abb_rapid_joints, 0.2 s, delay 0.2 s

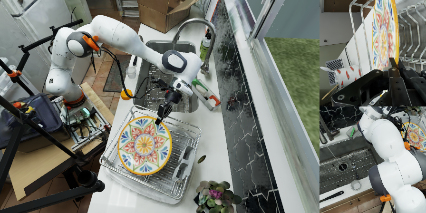R joints -32 33 -23 -80 -41 84 28, 588 232 173, 20 -83 -52, -11 51 -85, 5. Camera 889 0 849, -44 36 -82, 64 77 -1
MoveAbsJ [-32.4,33.0,-22.5,-79.6,-40.6,84.4,27.7], vmax, fine, tool0;
g_MoveTo 4.7;

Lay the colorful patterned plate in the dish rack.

MoveAbsJ [-34.4,30.5,-21.6,-82.9,-37.0,89.1,28.0], vmax, fine, tool0;
g_MoveTo 18.4;
